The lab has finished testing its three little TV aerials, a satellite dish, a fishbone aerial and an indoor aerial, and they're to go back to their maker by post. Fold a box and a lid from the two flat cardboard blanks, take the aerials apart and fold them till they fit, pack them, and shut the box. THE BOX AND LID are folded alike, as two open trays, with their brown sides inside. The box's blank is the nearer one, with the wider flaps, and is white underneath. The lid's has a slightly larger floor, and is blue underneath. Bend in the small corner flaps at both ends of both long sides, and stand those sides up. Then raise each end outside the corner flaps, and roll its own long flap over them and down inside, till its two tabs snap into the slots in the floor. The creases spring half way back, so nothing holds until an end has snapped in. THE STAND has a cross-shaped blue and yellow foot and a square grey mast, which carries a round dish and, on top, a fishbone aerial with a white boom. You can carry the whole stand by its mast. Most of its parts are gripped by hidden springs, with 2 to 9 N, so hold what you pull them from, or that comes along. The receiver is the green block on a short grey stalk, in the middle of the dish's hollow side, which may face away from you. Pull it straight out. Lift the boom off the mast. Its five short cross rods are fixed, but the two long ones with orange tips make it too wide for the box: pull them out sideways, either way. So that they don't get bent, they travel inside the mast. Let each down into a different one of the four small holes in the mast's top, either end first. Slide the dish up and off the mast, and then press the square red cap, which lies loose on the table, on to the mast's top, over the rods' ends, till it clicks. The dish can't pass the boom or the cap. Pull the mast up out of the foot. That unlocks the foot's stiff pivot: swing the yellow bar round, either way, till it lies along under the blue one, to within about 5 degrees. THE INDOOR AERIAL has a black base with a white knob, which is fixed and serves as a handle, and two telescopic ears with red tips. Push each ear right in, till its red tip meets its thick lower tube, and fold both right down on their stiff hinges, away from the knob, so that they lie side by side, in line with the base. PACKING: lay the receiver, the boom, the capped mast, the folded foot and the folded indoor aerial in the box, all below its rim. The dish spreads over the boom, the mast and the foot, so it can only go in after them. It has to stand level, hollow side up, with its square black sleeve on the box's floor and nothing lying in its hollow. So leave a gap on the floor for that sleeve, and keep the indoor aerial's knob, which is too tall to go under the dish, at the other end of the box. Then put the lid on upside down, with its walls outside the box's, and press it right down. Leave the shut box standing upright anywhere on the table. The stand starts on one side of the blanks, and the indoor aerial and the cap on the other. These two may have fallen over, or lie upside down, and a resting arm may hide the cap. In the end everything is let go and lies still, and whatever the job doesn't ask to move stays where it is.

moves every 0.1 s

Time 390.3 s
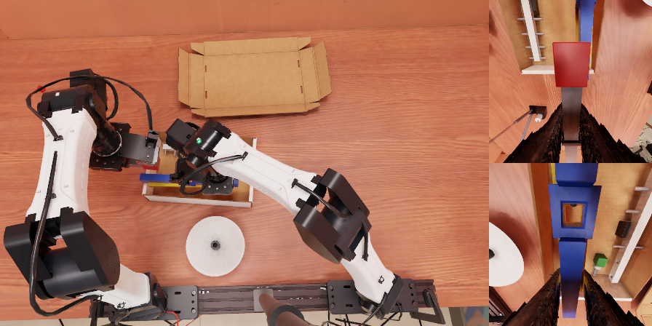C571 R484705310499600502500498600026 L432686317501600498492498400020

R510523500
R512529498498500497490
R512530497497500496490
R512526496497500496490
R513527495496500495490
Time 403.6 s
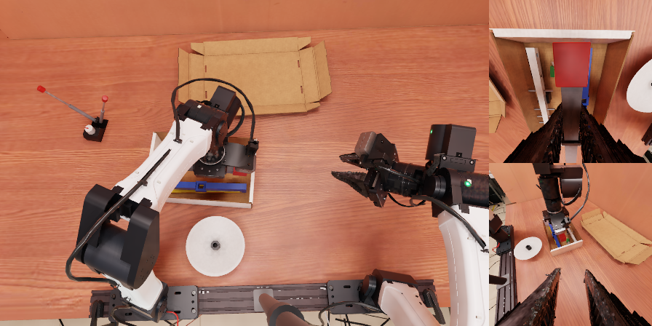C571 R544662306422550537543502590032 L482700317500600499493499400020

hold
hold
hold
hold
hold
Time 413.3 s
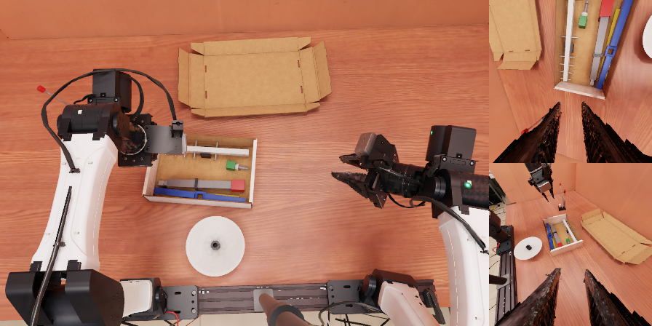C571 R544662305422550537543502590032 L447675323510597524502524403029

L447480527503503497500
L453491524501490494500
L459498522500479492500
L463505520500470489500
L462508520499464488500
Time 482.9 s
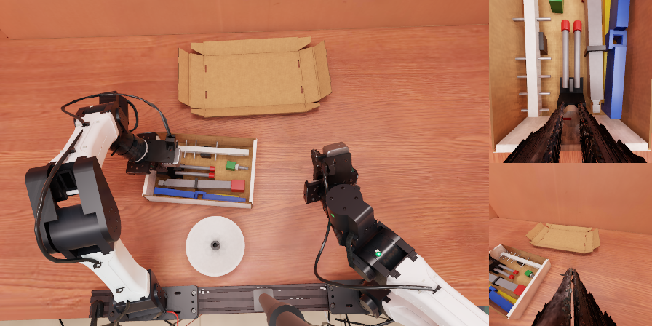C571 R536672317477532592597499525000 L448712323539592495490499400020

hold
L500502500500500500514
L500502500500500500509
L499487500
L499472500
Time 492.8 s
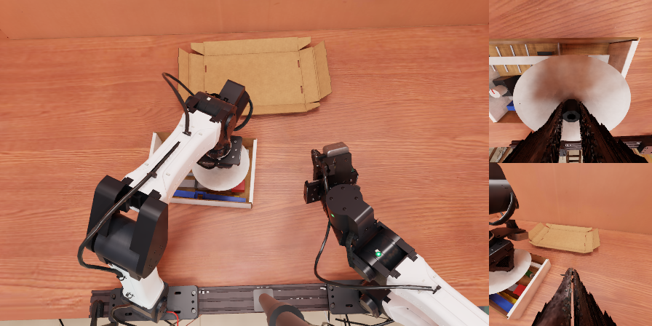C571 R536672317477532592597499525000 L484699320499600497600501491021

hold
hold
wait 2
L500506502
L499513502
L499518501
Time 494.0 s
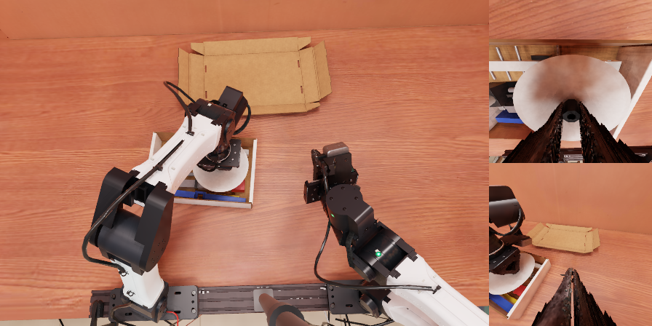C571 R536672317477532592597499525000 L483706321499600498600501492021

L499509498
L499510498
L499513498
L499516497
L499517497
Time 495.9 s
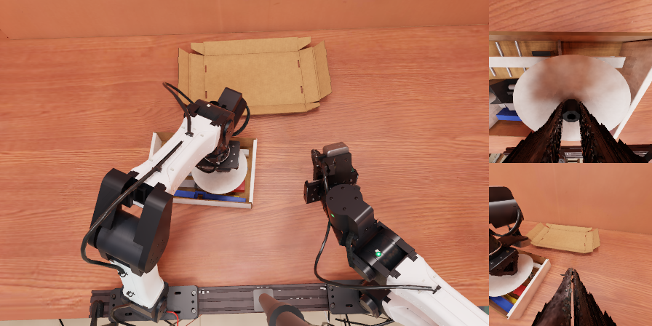C571 R536672317477532592597499525000 L482706320499600497600501492021

L499492507
L501493506
L503493505
L503494505501502499490
L503494505
L503494505502502499490
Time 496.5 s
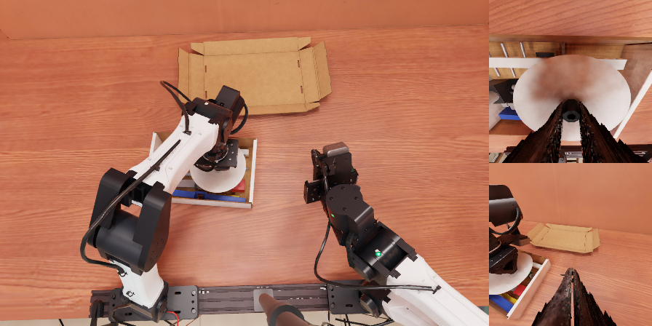C571 R536672317477532592597499525000 L482706320499600496600501493021

L503494505502502499490
L503495504501502499490
L503495504
L503494504502502499490
L503494504502502499490
L503495504501502499490
L503495504
L503494504502502499490
L503494504502502499490
L502495504
L503494504501502499490
L503494504501502499490
L503495504502502499490
L503494505502502499490
L503495504502502499490
L503495504502502499490
L502495504
L502494504
L502495504
L503497504
L503500504501502499490
L502503503
L502506503
L502508502
L501509500
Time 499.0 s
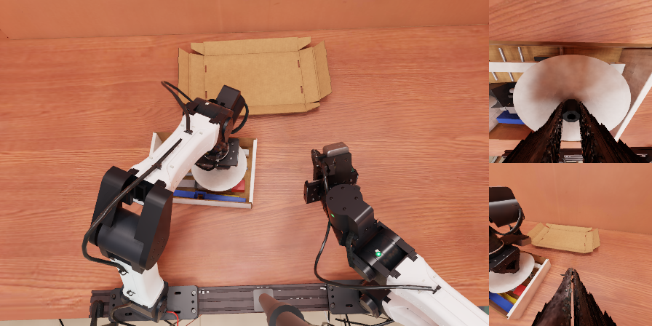C571 R536672317477532592597499525000 L482707321499600498600501493021

L500508498
L499505497
L499503498
L500503498
L500502498
L500502498
L500502498
L500502498
L500502498
L500502498
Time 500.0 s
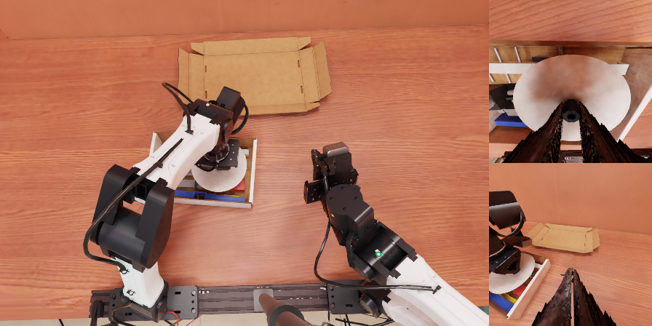C571 R536672317477532592597499525000 L482708321499600497600501492021

L500502498
hold
hold
hold
L500503500
L500506500
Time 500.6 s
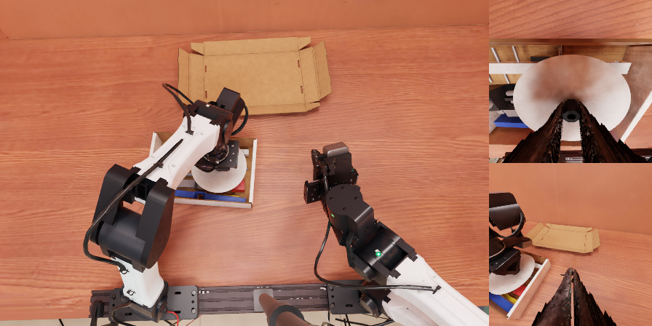C571 R536672317477532592597499525000 L482709321499600497600501492021

L500508500
L500509499
L500506500
L500503500
hold
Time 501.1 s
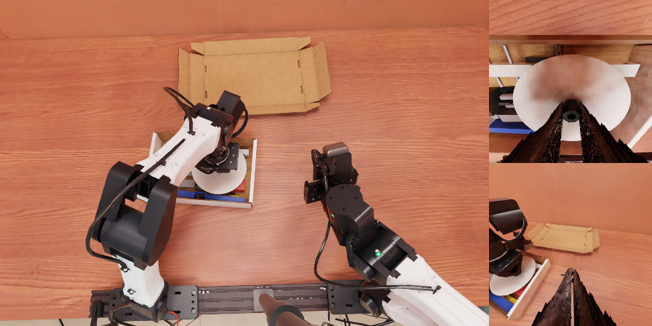C571 R536672317477532592597499525000 L482712321499600497600501491021

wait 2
L500502500
L500503500
L500503500500500500506
L500503500
L500503500
L500503500
L500503500
L500503500500500500514
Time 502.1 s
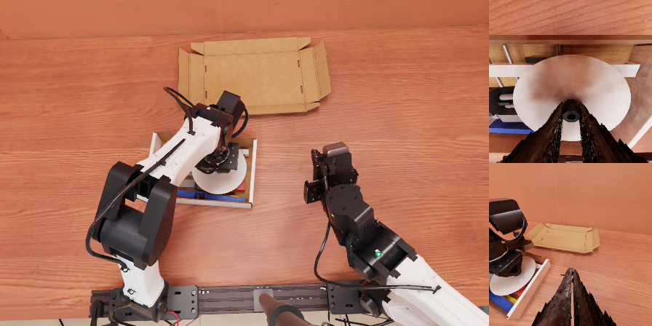C571 R536672317477532592597499525000 L482712321499600497600501491023

L500503500500500500511
L499502499499500500505
hold
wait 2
R496508511500495489514 L500487502504500499500
R492516522499490478507 L502473504508500497500
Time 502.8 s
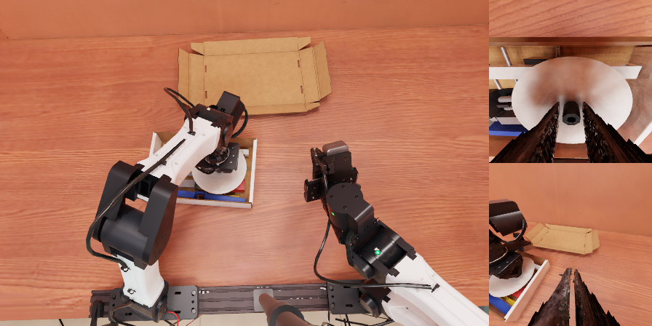C571 R536674319477533592596495526006 L482712321499600497600500491032

R489523529498485469505 L503460506511500495500
R484521531498481465500 L504448509515500493500
R481513533501478466506 L496453489516500495511
R480512535501476466505 L486463467516500497511
R481515535501474466507 L478473449515499500518
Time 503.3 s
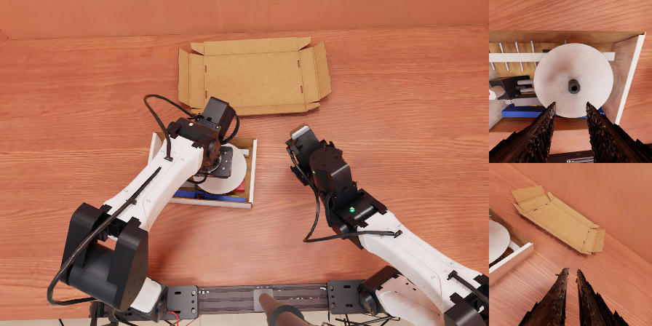C571 R532687332478550584578458546012 L479700314505599512600496491045

R480516536501473467505 L475477447515499501513
R480516537501472468507 L476482447515498502519
R480517537501471469505 L475486448516498502514
R481518537501469469507 L482502463513498502512
R481522536500468469505 L487516477509497502506
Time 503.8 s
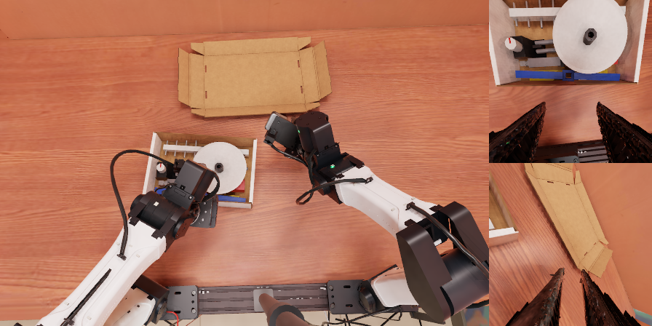C571 R527697347475562574536435567023 L470698292504596528599499490071

R481523537500467471507 L493529491505497502507
R480524537501466472505 L495533496503497502500
R485514525502475481500 L498532500503498501505
R490505512502483490500 L498534499
R493499503501491496500 L498522498
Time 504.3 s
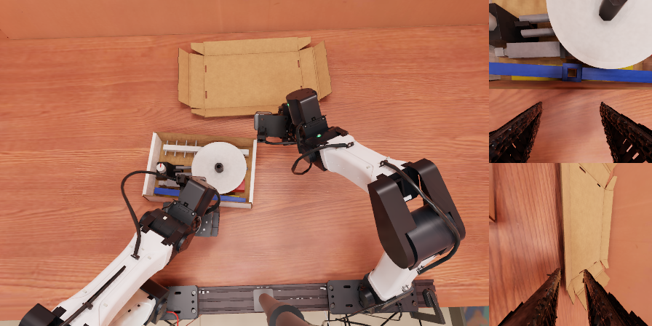C571 R522705357472570566497431572029 L469713290503595530600500492079

R495497503500495499500 L498508498
R496499502500497500500 L501498502
R496499503 L502496504503500500500
R496499503 L501496503503500500500
R496499503 L501496503
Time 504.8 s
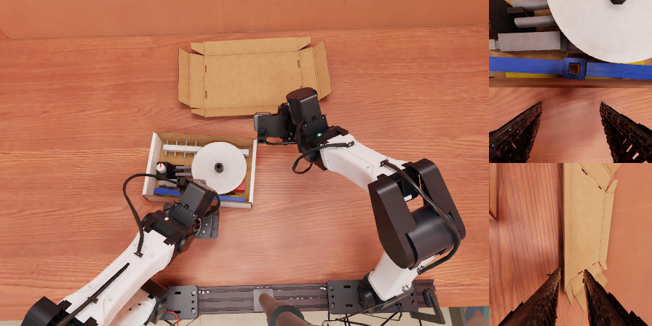C571 R522705357472570565494431572029 L468715290502596529600500492079

R496499503 L501496503
R496499503 L501496503
R496499503 L501496503
R497499502 L501495503
R498499501 L501496502
L501496502
L501496502
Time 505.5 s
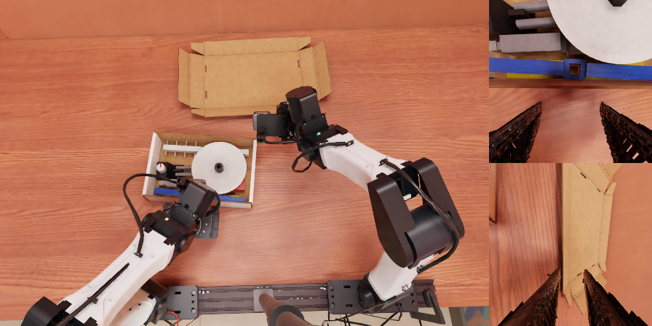C571 R521704357470570565494431572029 L468715290502595530600501492079

L501496502
L501496502
L501496502
L501497501
L501498501
hold
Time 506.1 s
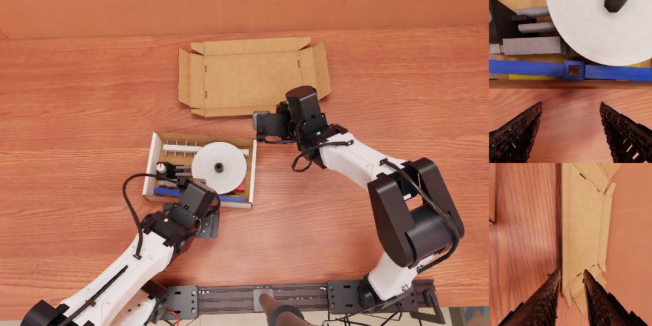C571 R521704357470570565494431572029 L468714290502595531600501491079

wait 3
R500512503
R499523505
R499530507501500500500
R500530505
R501523502
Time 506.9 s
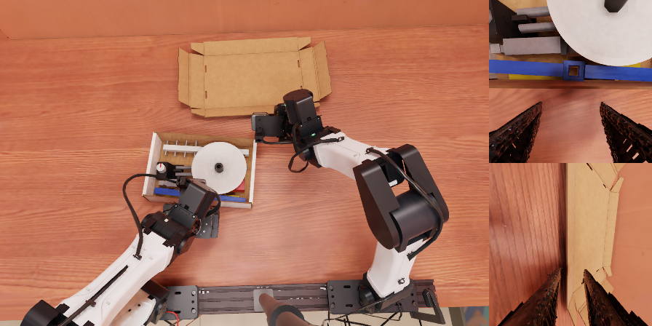C571 R520713361470569566494430571029 L468714290502595531600501492079

R502517504500501500500
R501510507
R500506510
R499500509
R498497509
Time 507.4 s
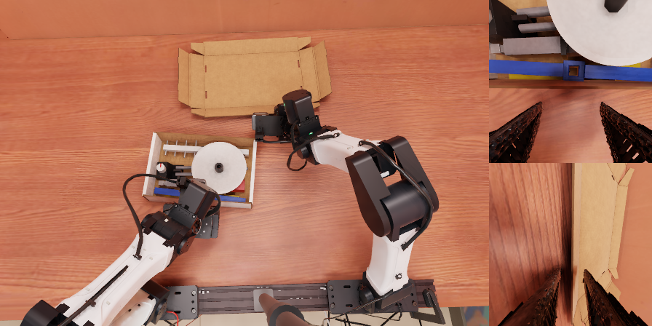C571 R521717363471570566495430571029 L468714290502595531600501492079

R498498509
R499500509
R500501508
R500501508
R499502505
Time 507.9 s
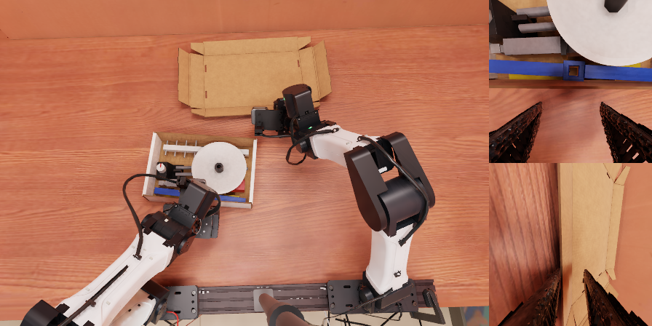C571 R521716367470569566495429571029 L468714290502595531600501492079

R499501502
hold
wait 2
R499501502500500500494
R499501504500500499494
R499501503500500500473
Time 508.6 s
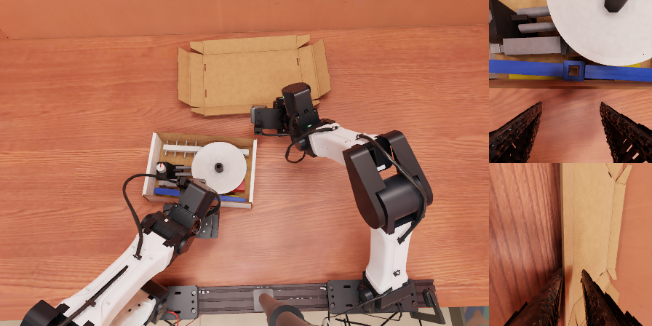C571 R520717368470569566495430571015 L468714290502595531600501492079

R500500502500500500476
R500499501500500500494
R501503498
R501503498
R501502498
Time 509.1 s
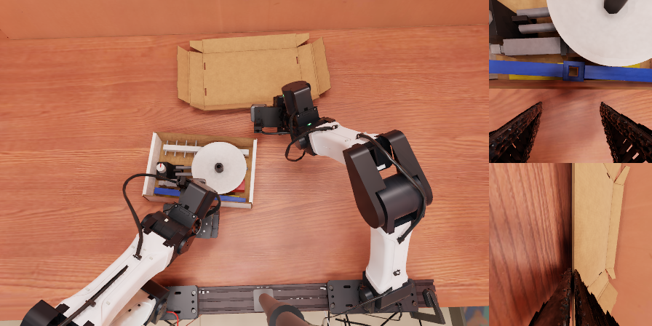C571 R520716369470568566495429571002 L468714291502595532600500492080

R501502498
R501502498
R500502498
R500502498
R500502498
R501502498
R500502498
R500502498
R501502499
R500502498
R500502498
R501502499
R501502498
R500502498
R500502499
R501502498
R501502499
R500502499
R500502499
R501502499
R501502499
R500502498
R500502499
R501502499
R500502499
R515501497496500500498
R530500497493500499498
R530499497493500499498
R537497496493501500498
R539497494492501500498
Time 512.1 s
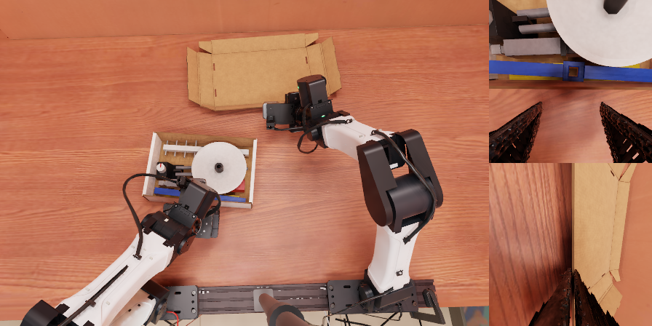C571 R529716369469574560494435576002 L468714291502595532600500492080

R533497494493501499498
R535497494493501499498
R537496492492500499498
R531496493494500499498
R535496492495501500498
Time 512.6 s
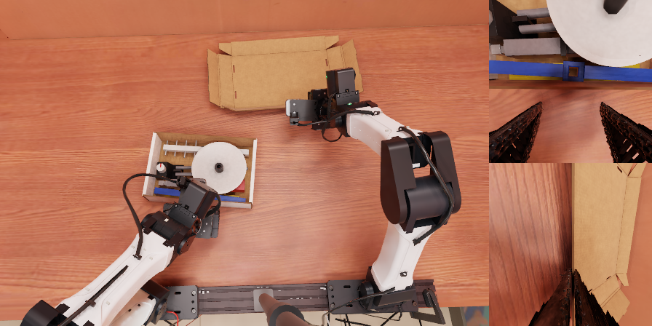C571 R543716367470580552494444583002 L468714291502595532600500492080

R536496489494501500498
R531496490495502499498
R534497489496502499498
R535497486495502499498
R530497488496502499498
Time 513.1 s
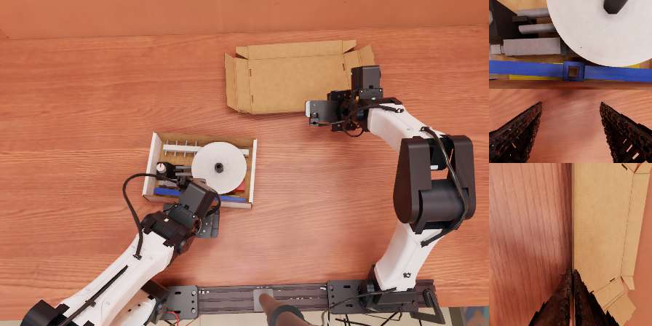C571 R555715364471584546495451587002 L468714291502595532600500492080

R534497487495502499498
R536497486494501499498
R530497488496502499498
R533497488496502499498 L501500510
R535497485495501498498 L502500520
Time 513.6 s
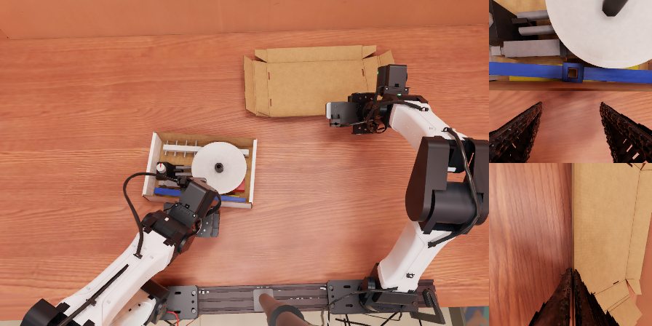C571 R568715360471587539497458591002 L469714292502595532600501492080

R530497487496501498498 L502501518
R532497486496502498498 L500502523499499500500
R533497482494501498498 L500502529
R527497485496501498498 L501502525
R525498479496501498498 L501501529501499499500
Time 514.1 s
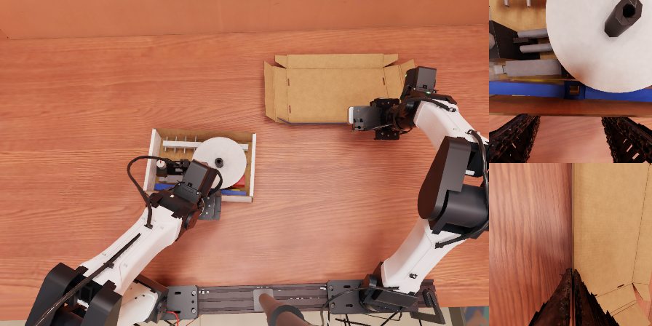C571 R580715354472590533499465594002 L469714301500595530600502493080

R521498471494501498498 L501499535
R517498473494501498498 L501499530
R512498466494501498498 L501499532502499498500
R506498459494501498498 L501500534501499498500
R503498463494500498498 L501501529
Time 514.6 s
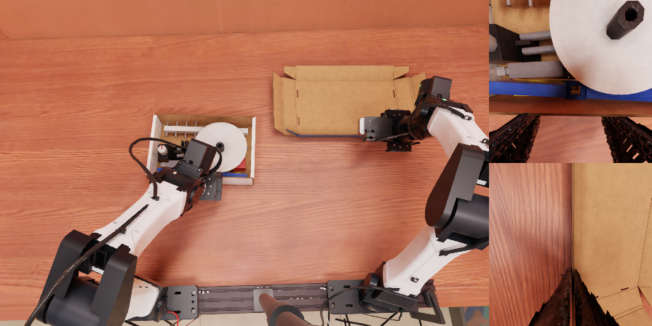C571 R585715343472592526500473596002 L469714313499595531600502496080

R502499462494501498498 L501500531501499498500
R500498459494501498498 L501501534500498498500
R500499463495501498498 L501501530
R500499461495501498498 L500501531
R499499457494501498498 L499502532500499499500
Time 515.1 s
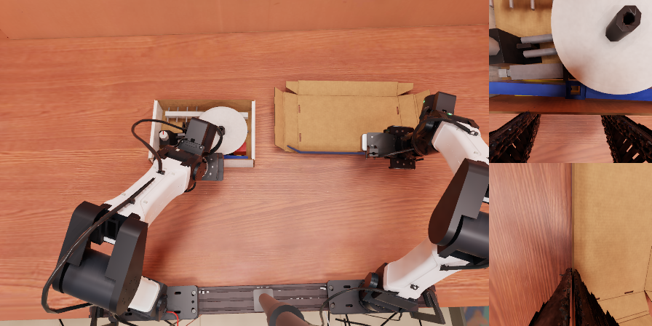C571 R585715330472594520502480598002 L470714324499595531600502498080

R499499463495500498498 L499503528
R499499462495500498498 L499502529500499499500
R499500458494500498498 L498503532500498499500
R499500463494500498498 L498503529
R500500463495500498498 L498503530
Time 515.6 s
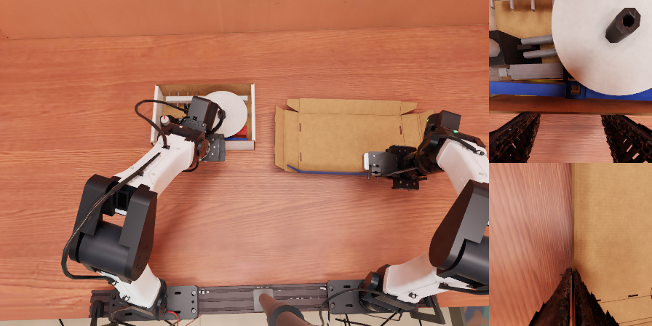C571 R585714317472595513503487599002 L470714335498595531600502500080

R499501459494501498498 L497504532500498499500
R499501462494500498498 L497505528
R500500477497500498498 L497504529
R500501487 L497504527499498499500
R500502489 L497505528
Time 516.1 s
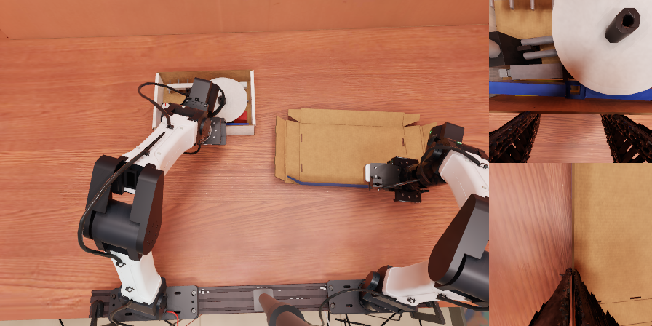C571 R584714309472596509505491600002 L471714346497595531600502502080

R500502490 L496505520
R500501490 L496506516
R500501490 L496506515
R500502490 L495507516
R500501490 L495507515500499498500
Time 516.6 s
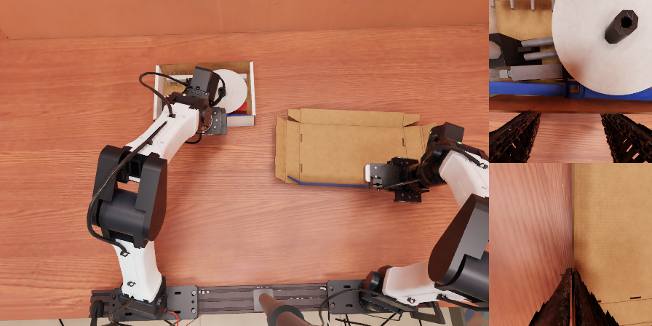C571 R584714309472596509505491600002 L471713352497595532600502503080

R500501490 L495507513
R500501490 L496507512
R500501490 L496507513
R500501490 L496507512499499499500
R501501492 L496507508
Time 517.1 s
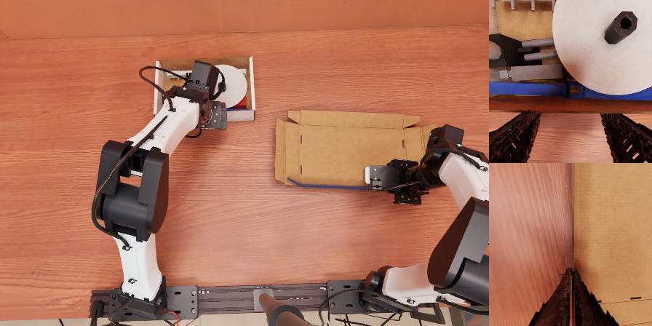C571 R584714308472596509505492600002 L471713356497595532600502503080

R501502495 L496507505
R501501497 L495507504
R501501498 L495508504
R500501498 L495507504
R500501498 L495508504
R500501498 L495507504
R500501498 L495507504
R500501498 L495507504
L495507504
L495507504
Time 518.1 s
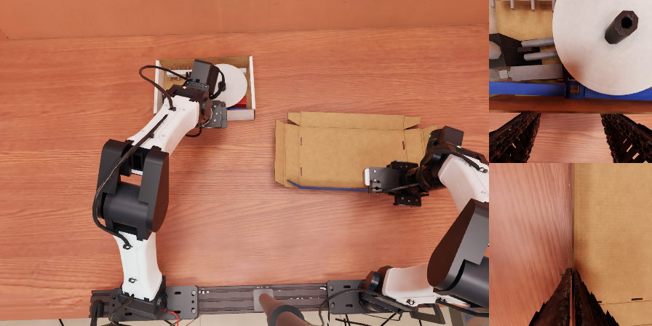C571 R584714307473596509504492600002 L471713356497595532600502503080

L496507503
L497505502
L499502502
hold
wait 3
R488500491499498499498 L500494490
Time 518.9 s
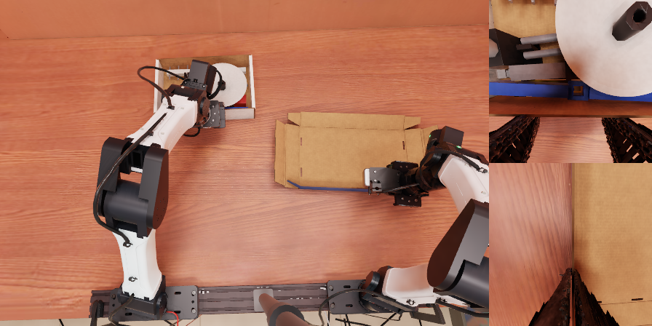C571 R584714306473596508504492600002 L470715357498595531600501504080

R476500483497496499498 L500487478
R476500484497496500498 L500486475
R476501487497498500498 L496472474
R476501488497499501498 L494461476
R472501487496498501498 L491456473
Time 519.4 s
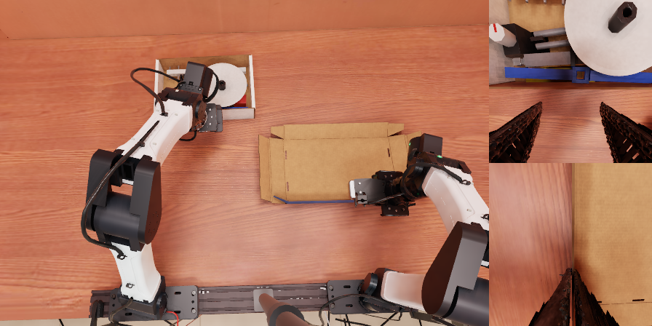C571 R575714300474596504497495600002 L468707351498595531600501504080

R479500491497499501498 L492465478
R477500492 L491470474
R473500493 L490472468
R468501492 L488468463497501500500
R477501496499503501498 L492473472
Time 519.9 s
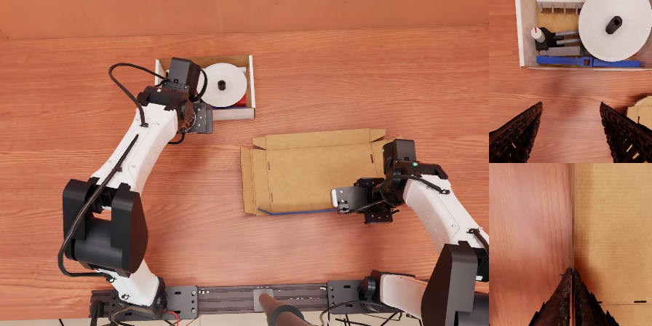C571 R565714295475597500493498600002 L463694344497595531600502505080

R477500498499504501498 L495484466497501499482
R474500500500504501498 L496495455493501499482
R468500500500503501498 L495498445491501499491
R476500500499504501498 L498497457494501499500
R476500500499505502498 L499498458494501498484
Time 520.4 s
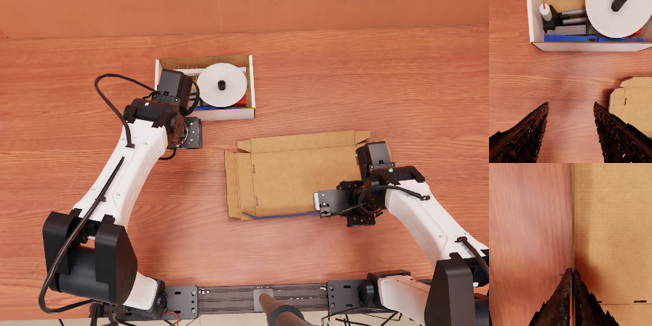C571 R556714294476597500492498600002 L461690331497596526600502505058

R473500500500504502498 L498502453492501499484
R468500500500504502498 L498505444491501499493
R475500500499504502498 L499503456494500498500
R475500500499505502498 L500502456494500498484
R472500500499504502498 L500504451492500498484
